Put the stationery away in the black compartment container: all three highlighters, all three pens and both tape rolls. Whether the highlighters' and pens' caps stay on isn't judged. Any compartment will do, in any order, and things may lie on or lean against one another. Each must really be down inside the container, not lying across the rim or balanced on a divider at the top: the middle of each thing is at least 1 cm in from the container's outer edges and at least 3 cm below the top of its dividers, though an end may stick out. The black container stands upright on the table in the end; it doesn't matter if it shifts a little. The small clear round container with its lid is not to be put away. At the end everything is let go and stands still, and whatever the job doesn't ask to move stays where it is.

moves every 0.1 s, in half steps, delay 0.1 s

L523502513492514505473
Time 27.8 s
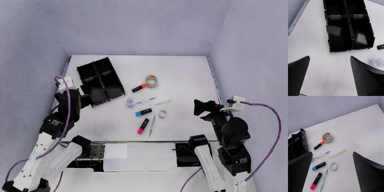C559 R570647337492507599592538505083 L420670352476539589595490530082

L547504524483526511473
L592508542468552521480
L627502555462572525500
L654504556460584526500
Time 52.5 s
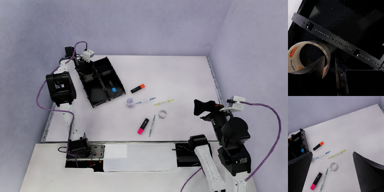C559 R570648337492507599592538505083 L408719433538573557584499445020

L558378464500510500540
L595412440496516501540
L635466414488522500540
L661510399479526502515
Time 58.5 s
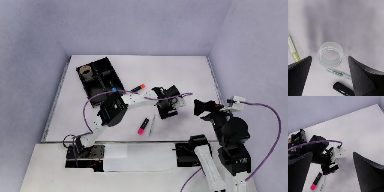C559 R570648337492507599592538505083 L536727357540591508521500402073

L498522497
L498520497
L499514498
L499506498
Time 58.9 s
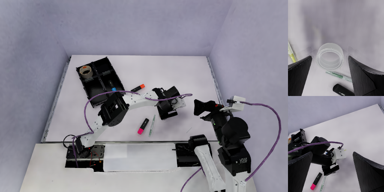C559 R570648337492507599592538505083 L536729357539592508521499402073

hold
L500496500
L501494502
L501494502
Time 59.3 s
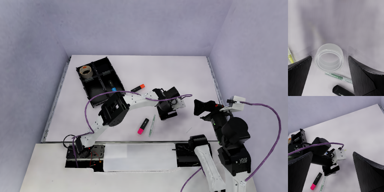C559 R570648337492507599592538505083 L535731356538592507521499402073

L501494502
L501494502
L501494502
L501494502
L501494502
L501494502
L501494502
L500494500
L501494502
L501494502
L500496500
L501494502
L500496500500500500460
L500496500500500500460
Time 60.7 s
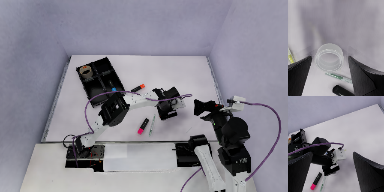C559 R570648337492507599592538505083 L535731356538592507521499402068

L500496500500500500460
L501496502500500500460
L501496502500500500460
L503496501502500499460
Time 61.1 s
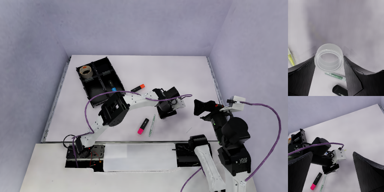C559 R570648337492507599592538505083 L535731356538592507521499402053

L504496502
L504496502
L501466502
L499436503
L470412520502494499490
